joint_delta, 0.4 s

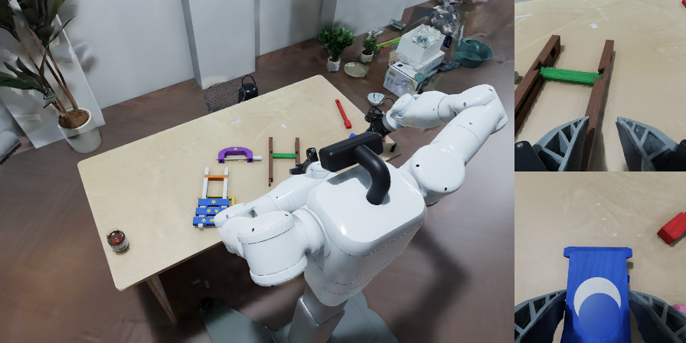R joints 15 -19 -60 -73 76 8 31, 433 -452 42, 41 28 -87, 56 -83 0, 54. L joints 49 -86 -6 -92 -80 16 73, 412 -164 64, 72 -22 -66, -29 -96 0, 24. Camera -277 364 1099, 56 -27 -78, -43 -90 0

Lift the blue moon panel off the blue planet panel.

R381324564692613500549460 L500500500500500500500499
